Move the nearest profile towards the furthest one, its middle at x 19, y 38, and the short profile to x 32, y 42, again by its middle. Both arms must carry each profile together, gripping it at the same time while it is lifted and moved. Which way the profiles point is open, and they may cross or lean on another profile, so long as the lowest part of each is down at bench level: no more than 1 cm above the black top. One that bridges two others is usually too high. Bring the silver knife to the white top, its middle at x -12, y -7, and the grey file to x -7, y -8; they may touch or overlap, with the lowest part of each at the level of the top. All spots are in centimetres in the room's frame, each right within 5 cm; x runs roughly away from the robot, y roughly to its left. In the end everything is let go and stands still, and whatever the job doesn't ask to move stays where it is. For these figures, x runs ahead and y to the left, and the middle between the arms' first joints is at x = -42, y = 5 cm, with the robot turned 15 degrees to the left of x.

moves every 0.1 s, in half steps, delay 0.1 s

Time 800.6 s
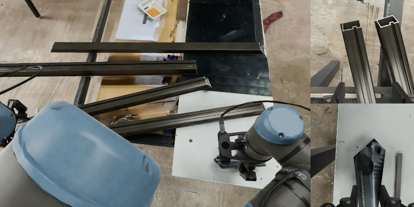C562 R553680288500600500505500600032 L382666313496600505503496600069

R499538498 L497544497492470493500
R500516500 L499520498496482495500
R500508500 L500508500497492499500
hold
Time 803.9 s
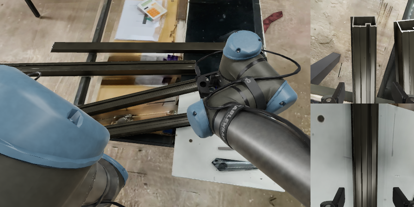C562 R544677334500600500486500599069 L381677311500600500486500599069

R500550496 L502552495
R499534498 L503536497
R499514498 L501516497
R499508498 L502508499
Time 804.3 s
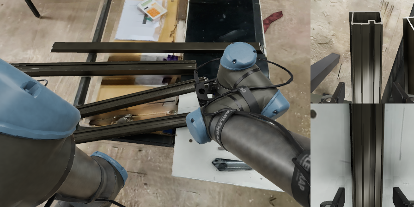C562 R544684333500600500486500599069 L381685311500600500486500599069

R499502498499500498460 L502500499500500500460
R499500498500500500460 L502500499500500500460
R499500498500500500460 L502500499500500500460
R500500500500500500475 L501500497500500500475
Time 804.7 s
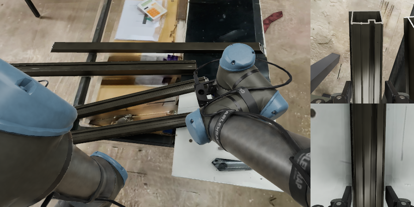C562 R544685333500600500486500599046 L381685311500600500486500599046

R500500500500500500485 L502500499500500500485
R500500500500500500485 L502500499500500500485
R500500500500500500485 L500500500500500500485
hold
R500484500 L500484500
R500468500 L500468500
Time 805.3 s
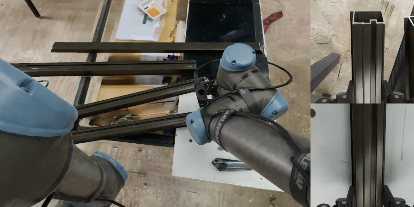C562 R544685333500600500486500599041 L381685311500600500486500599041

R500446504 L501446506
R500436509 L499438512
R502442537500502500490 L501442555502504499490
R505454564500506500490 L503454593502506499490
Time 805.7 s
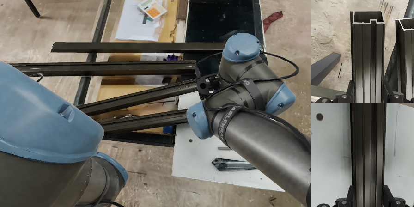C562 R544676334500600500487500599041 L381676313500600500486500599041

R510474594500508500490 L506472642500508500490
R514482606500510500490 L509484659500508500490
R513492615500510500490 L511494671500510500490
R513496613500510500490 L510498669500510500490
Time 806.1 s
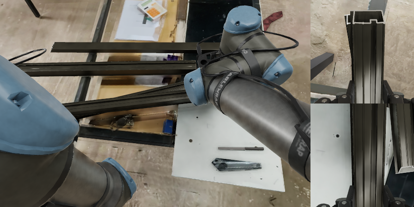C562 R546670351500600500492500600041 L382671337500600500491500600041

R513500613500510500490 L511500671499510498490
R513502613500510500490 L512502669499510498490
R512500616500510500490 L512502670500510500490
R512500616500510500490 L512502670500510500490
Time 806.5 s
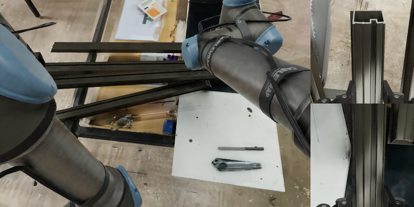C562 R548670372500600500498500600041 L384670369500600500498500600041

R511502610500510500490 L512504664500510500490
R507502602500508500490 L511504653499510498490
R506504581500506500490 L510504623500508500490
R505502564500506500490 L509504595
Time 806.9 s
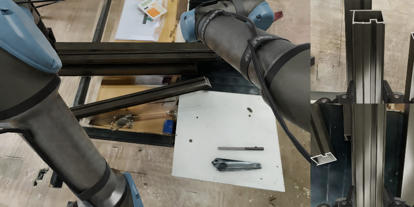C562 R550670392500600500504500600041 L386670398500600500504500600041

R502514534 L505514548
R500522515 L501522522
R498518501 L500520500
R500508500 L502512499
